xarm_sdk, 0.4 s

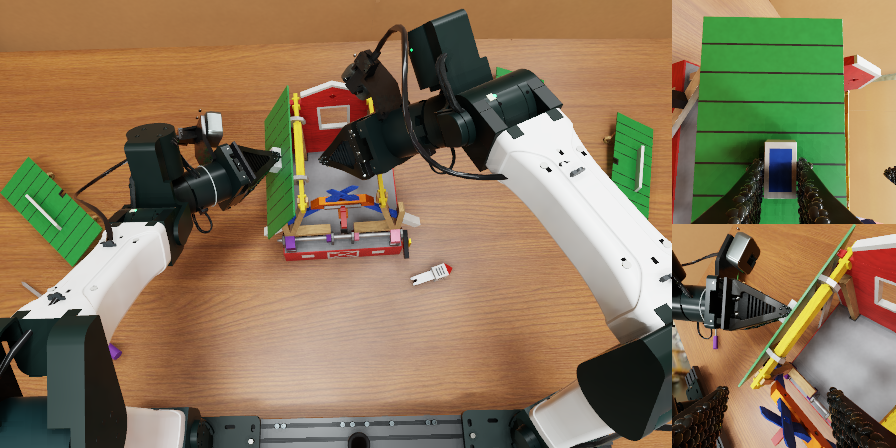R 366 19 262, 16 72 -68, 62 -61 -50, 60. L 403 130 168, 55 -74 -40, 2 -47 88, 20. Camera 67 33 789, 35 0 -94, -2 -100 0
right.set_servo_cartesian([366.3, 18.8, 261.7, -143.8, -32.8, 23.8])
right.set_gripper_position(517)
left.set_servo_cartesian([403.4, 130.0, 167.9, 114.4, -13.8, 30.4])
left.set_gripper_position(171)

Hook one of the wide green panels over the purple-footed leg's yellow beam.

right.set_gripper_position(518)
left.set_servo_cartesian([398.8, 128.0, 164.7, 114.4, -13.3, 29.5])
left.set_gripper_position(48)
